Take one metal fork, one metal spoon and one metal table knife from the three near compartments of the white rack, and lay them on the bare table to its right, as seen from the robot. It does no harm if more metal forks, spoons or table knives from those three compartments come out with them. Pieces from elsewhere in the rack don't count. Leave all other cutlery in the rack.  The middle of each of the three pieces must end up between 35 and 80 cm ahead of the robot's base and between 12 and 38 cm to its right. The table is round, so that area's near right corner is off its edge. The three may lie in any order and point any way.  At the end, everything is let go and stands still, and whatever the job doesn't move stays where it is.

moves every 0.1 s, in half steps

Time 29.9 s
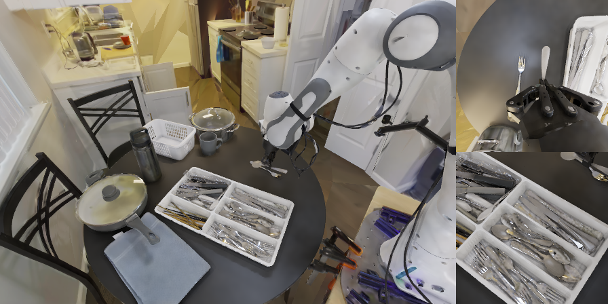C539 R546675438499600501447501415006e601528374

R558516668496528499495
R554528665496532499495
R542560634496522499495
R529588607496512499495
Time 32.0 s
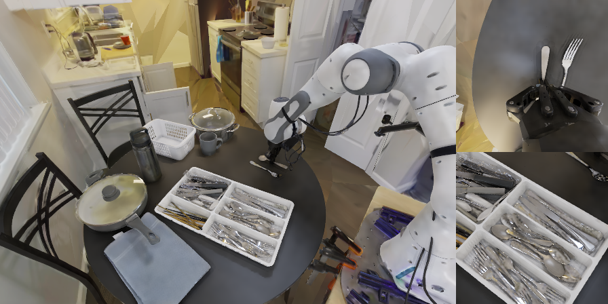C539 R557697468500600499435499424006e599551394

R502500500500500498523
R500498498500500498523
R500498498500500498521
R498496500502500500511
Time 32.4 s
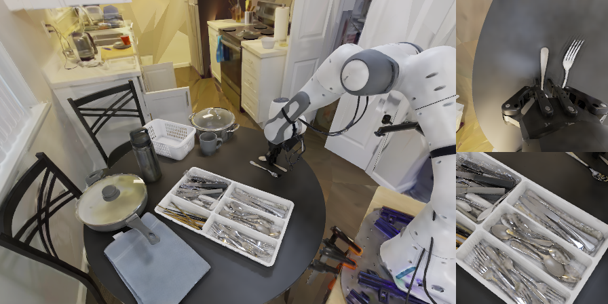C539 R557697468500600499435500424028e599552394

R496468499
R498444500
R497392485
R494348468
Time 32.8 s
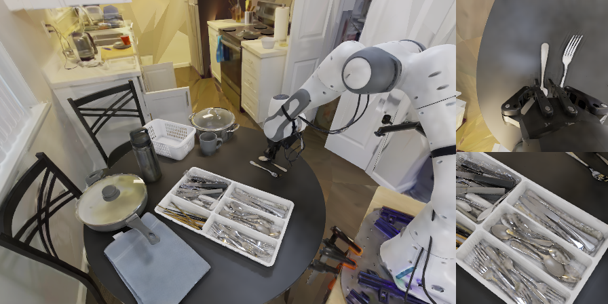C539 R555692471499600502435501424029e599548392

R486340414496498497500
R477348365494494497500
R469394319493492497509
R466436294493492497509
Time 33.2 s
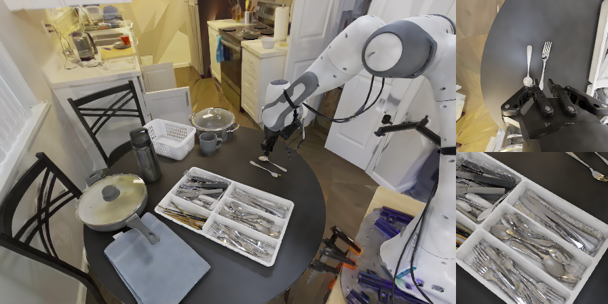C539 R548674458499600502439501421034e600534381

R467466284494492497511
R468480290496492497500
R469484299500492498507
R469482307500490498500
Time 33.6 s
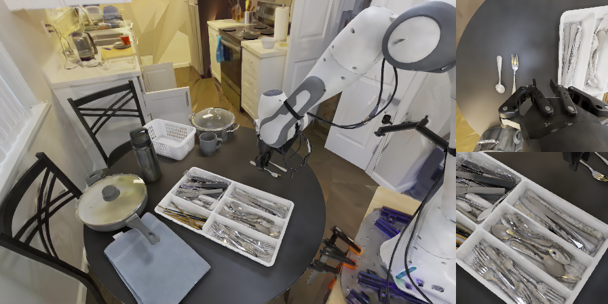C539 R538673429499600499444498417044e598526370

R477480331502492498507
R483478354504492499500
R496478391504494499500
R503480417505496497500
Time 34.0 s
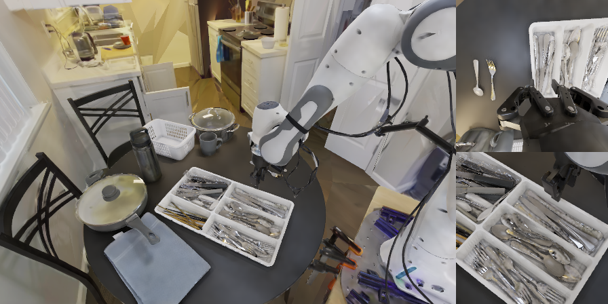C539 R532672408499600498448498415049e596523362

R511482443
R514484458
R514484470
R517486477
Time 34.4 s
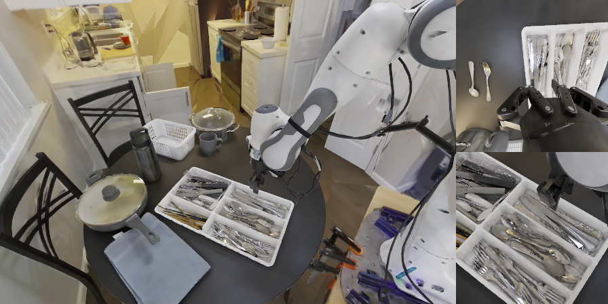C539 R531672403500600498449499414049e596522360

R516486481
R517486485
R517486485
R517486485
R517486485
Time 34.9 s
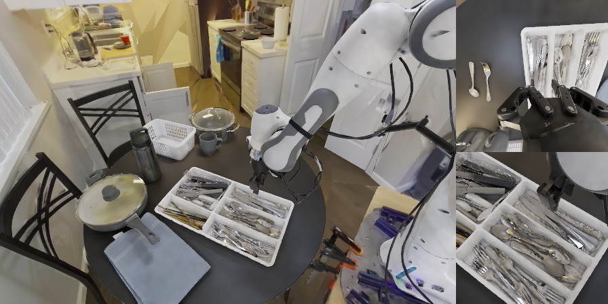C539 R531672403500600499449499414049e596521359

R515486487
R512488492
R507492497
R504498503
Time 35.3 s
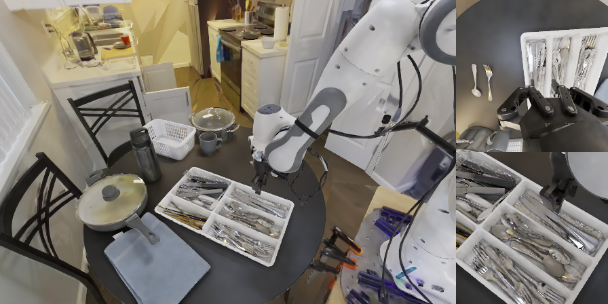C539 R533670401501600500448501414049e598519357

R501502504
R499506504
R499506504
R498506502
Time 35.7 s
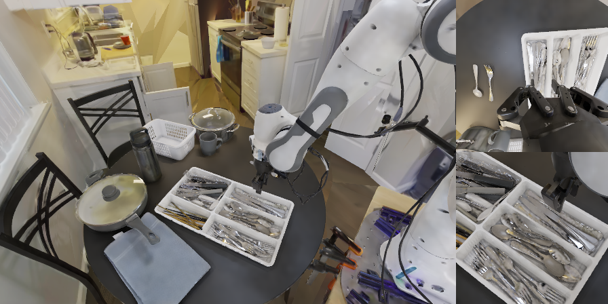C539 R533669401500600500448501415049e599519357

R496506501
R496506501
R496506501
R498506502
R498506502
R495504503
R495502503
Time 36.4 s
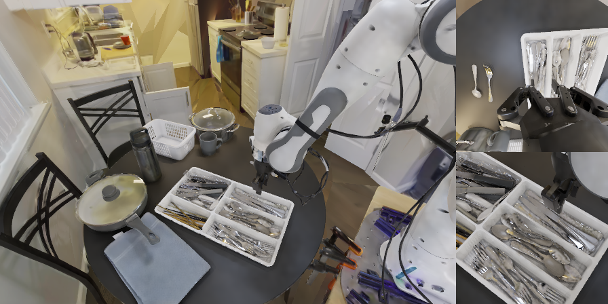C539 R533670401501600500448500414049e599519358

R495500503
R495500503
hold
hold
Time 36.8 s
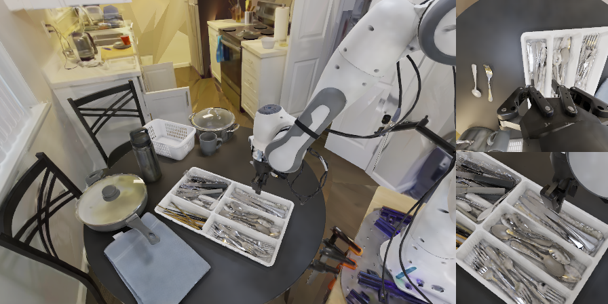C539 R533670401500600500448500414049e598520358

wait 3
R509520498
R513540494
R520582492
R529616489500502500500
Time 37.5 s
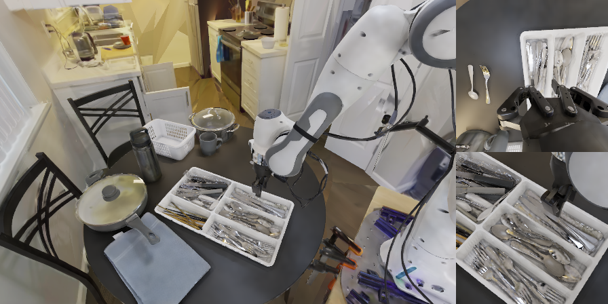C539 R533676401500600500449500414049e595522361

R526618491
R520608494
R507578497
R498554502
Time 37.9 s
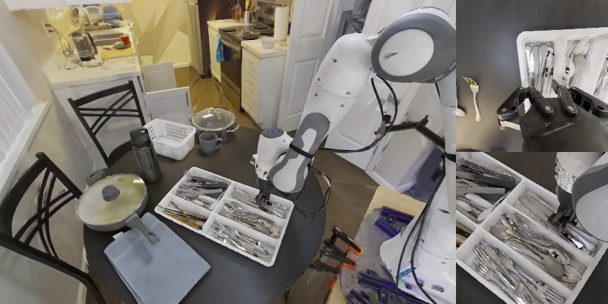C539 R537692399500600498449499414049e588531367

R493532505
R493520505
R495514505
R497512506
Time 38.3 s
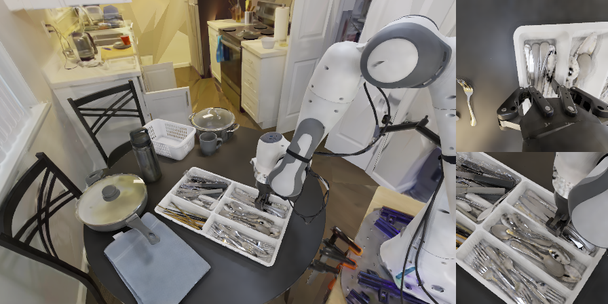C539 R536695399500600498449499414049e586534369

R499512506
R499514504
R501516504
R501520504
R501520504
R501520504
R501520504
R501520504
R501520504
R501520504
R501520504
R501520504
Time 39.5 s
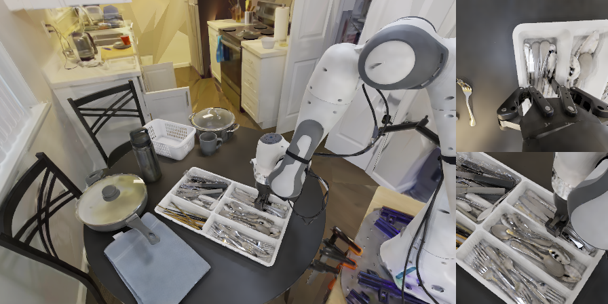C539 R536696399500600499449499414049e585534369

R501520504502504500460
R501522504502504500460
R503520505502504500460
R503514505502504498465
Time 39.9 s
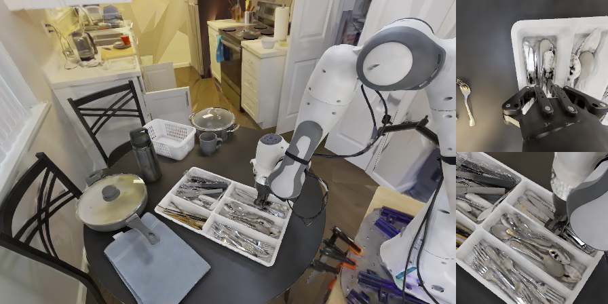C539 R535697399499600499449499414025e585535369

R508510501502504498475e493504497
R510508500502504498485
R510492500500502498489
R510476500500502498489
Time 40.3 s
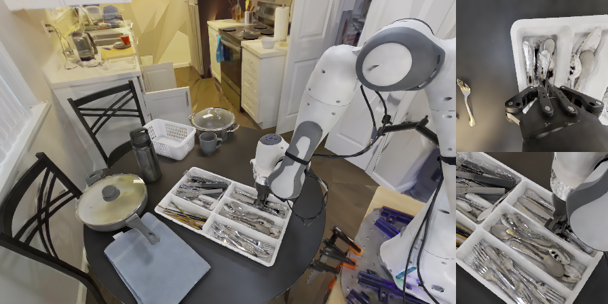C539 R535697399499600499449499414012e585535369

R510442500500502498489
R510406500
R510386500
R511374498
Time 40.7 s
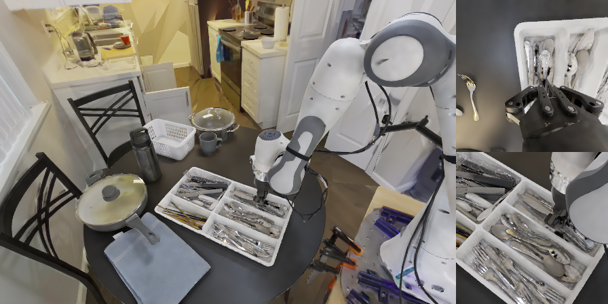C539 R534691400500600500449500414011e587531367

R513386494
R516402491
R521426486
R524444482
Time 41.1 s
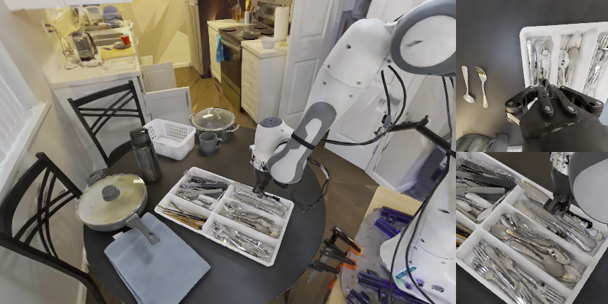C539 R533681402499600501449500414011e593525363

R524458482
R522464482
R519468483
R519470483
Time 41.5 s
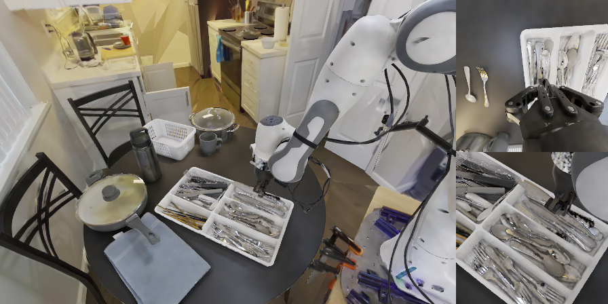C539 R534679401499600501449501414011e594524362

R519470483
R519470485
R514470488
R509474494
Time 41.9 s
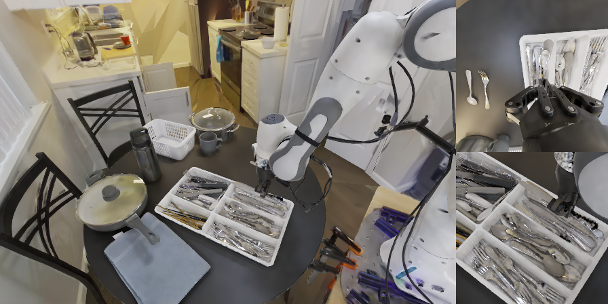C539 R536677400500600500447500415011e596522361

R504482499
R502492500
hold
R498506502
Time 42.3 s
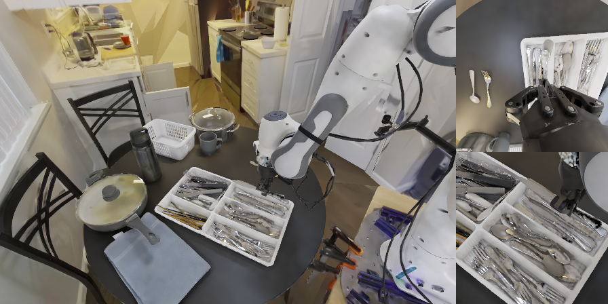C539 R537675399500600500448500415011e598520359

R496508501
R495506503
R495506503
R495506503
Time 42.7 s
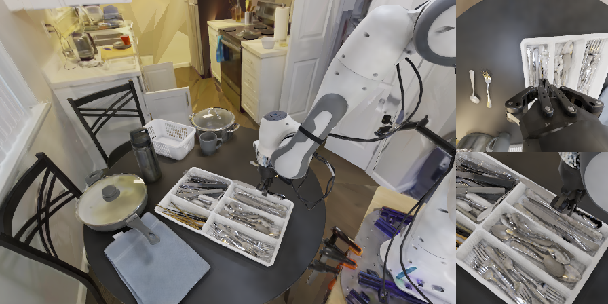C539 R537675399500600500448500415011e598520359

R495506503
R495506503
R495506503
R495506503
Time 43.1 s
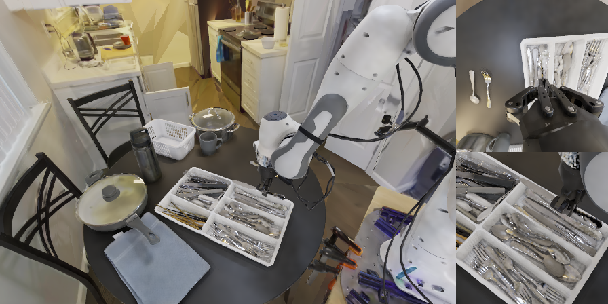C539 R537675399500600500448500415011e598521360

R495506503
R495504503
R495502503
hold
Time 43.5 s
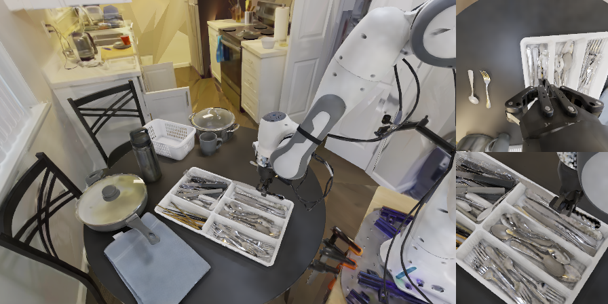C539 R536676399500600499448500415011e597521360

hold
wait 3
R508498520
R517498542502502500490
R534498590502506500490
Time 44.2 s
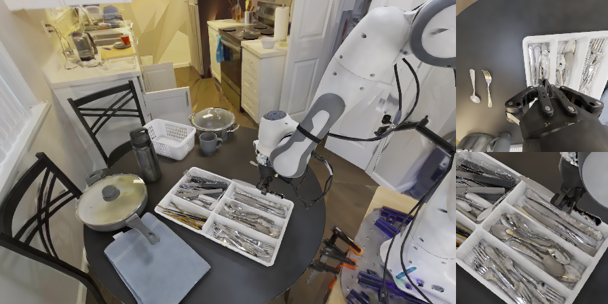C539 R537675402500600500447500415011e598521361

R549498627500508500490
R559500652500510498490
R563502661498510498490
R562504658496508497490
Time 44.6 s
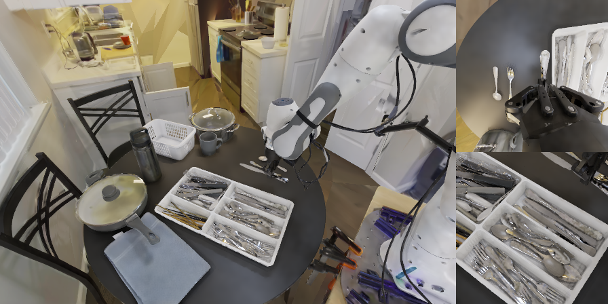C539 R546674425499600501443500418011e601523368

R556504655496508497490
R553504652496508497490
R551504652496508497490
R550506654496508497490
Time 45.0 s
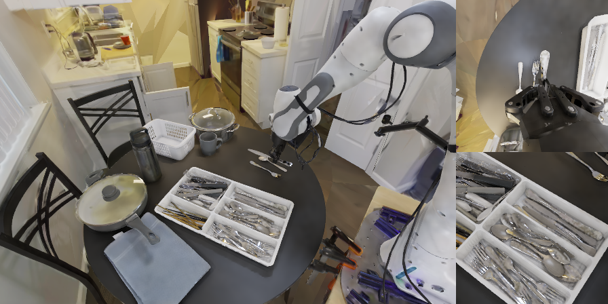C539 R555674446499600501440500420011e604528376

R550506656496508497490
R545522649496508497490
R542538642496508497490
R530570611496506497490
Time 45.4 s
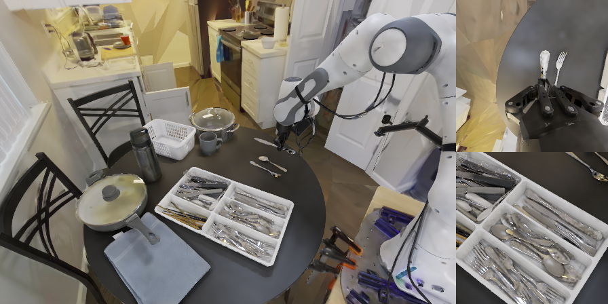C539 R564675468499600502436500423011e607535386

R519594585496504497490
R506600552
R496596532
R492574521
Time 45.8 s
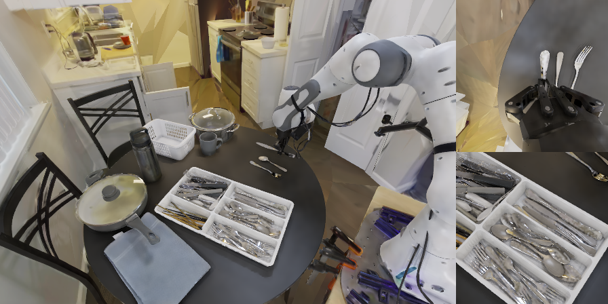C539 R568690477500600499434499425011e605548395

R490552519
R493532517
R493518515
R493510513
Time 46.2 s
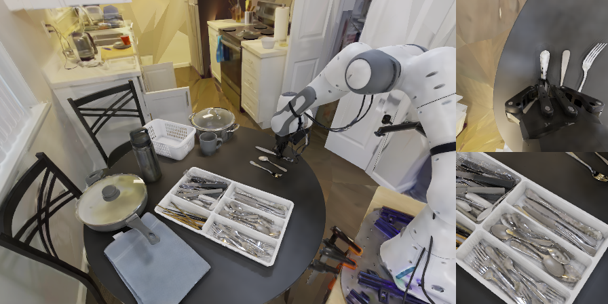C539 R567696478500600499434499425011e604553398

R494506511
R496502511
R496500509
R496498509
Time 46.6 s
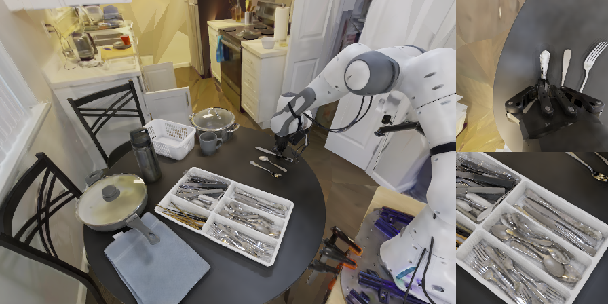C539 R567697478500600499434499425011e604554398

R496498509
R497498507
R497500507
R497500504
hold
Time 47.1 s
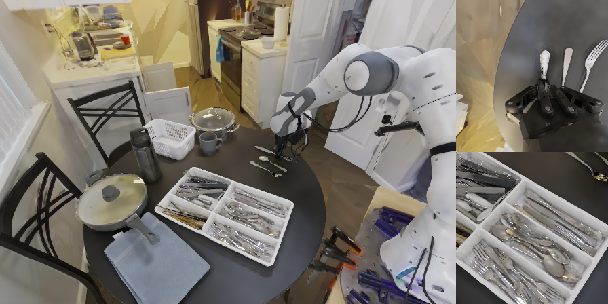C539 R567697479500600500435500424011e604555398

hold
R500496500500500500521
R500492500500500500521
R502492500500500500520
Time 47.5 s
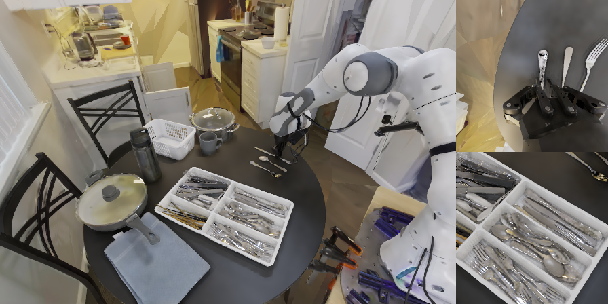C539 R566696480500600500435500424026e603555398

R502494498498500500511
R503472496
R503450494
R503400493
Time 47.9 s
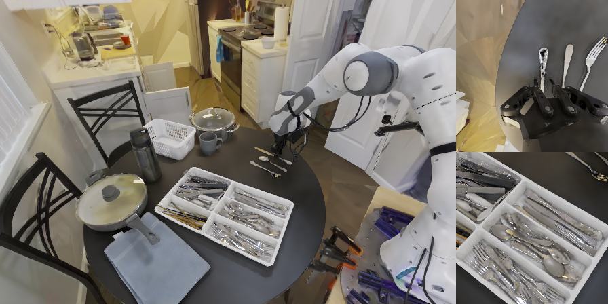C539 R566695481500600501435501424032e603554398

R507356487
R510342479
R511346472
R515378462494500499500
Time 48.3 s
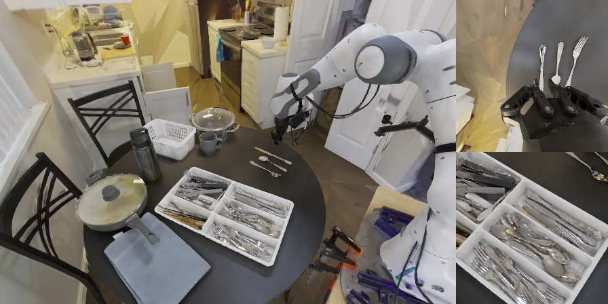C539 R565674485499600503435501424032e606544393

R516412458494500499500
R516444458493500497500
R516462460493500497500
R513476464493500497500
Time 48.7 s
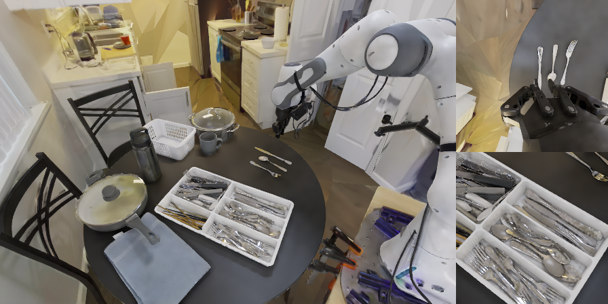C539 R565665483499600502435501424032e607538389

R512480468494500499500
R512484468494500499500
R512486470494500499500
R512488470494500499500
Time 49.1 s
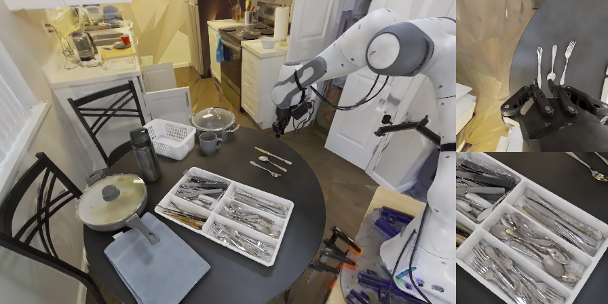C539 R565665483499600502435501424032e607538388

R512488470494500499500
R511488472494500497500
R511486476
R507488483
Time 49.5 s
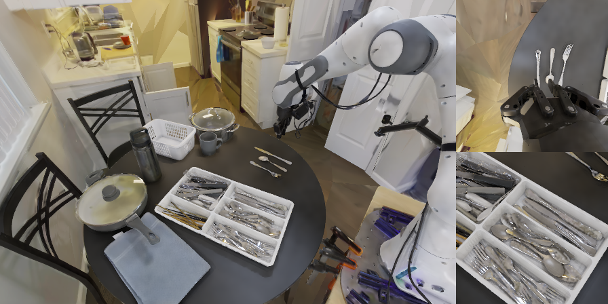C539 R566664480500600500435500424032e608536387

R504492489
R503498496
R502504500
R501506504
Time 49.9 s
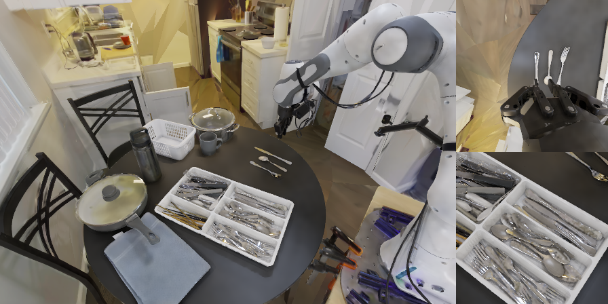C539 R566663479500600500435500424032e608535386

R501506506
R501504506
R501504506
R501504506
R499504506
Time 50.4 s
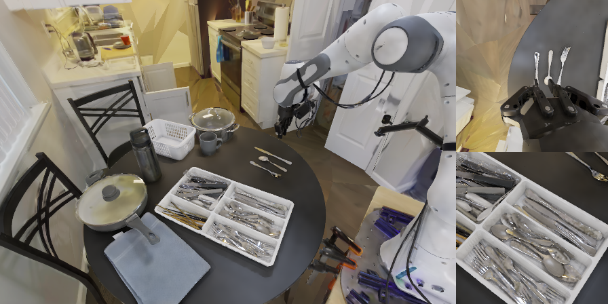C539 R567663479500600499435500424032e608535386

R499504506
R499504506
R499504506
R499504506
R499504506
R497502506
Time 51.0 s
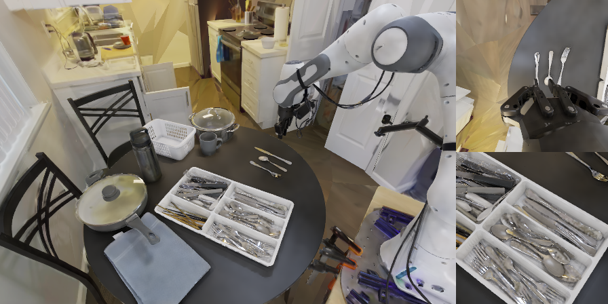C539 R567663479501600499435500424032e608535386

R497500507
R497500506
R497500504
hold
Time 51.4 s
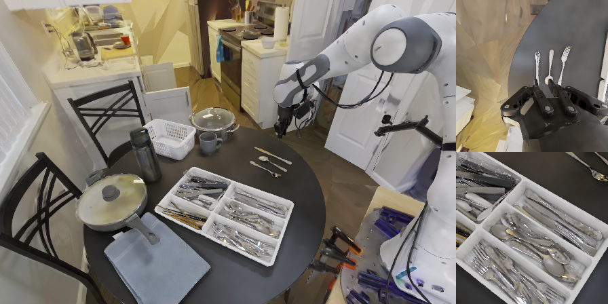C539 R567663479500600500435500424032e608535387

hold
hold
hold
hold
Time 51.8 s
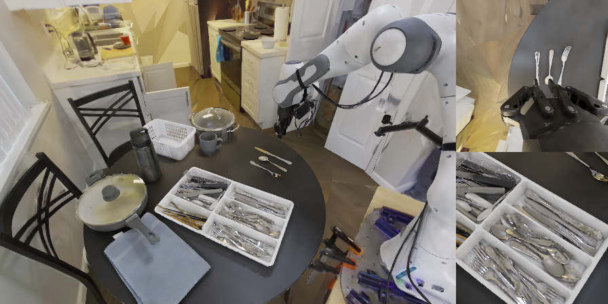C539 R566663479500600500435500424032e608535387

hold
hold
hold
hold
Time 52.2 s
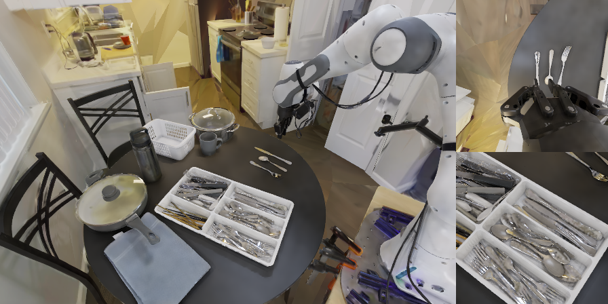C539 R566663479500600500435500424032e608535387

hold
hold
hold
hold
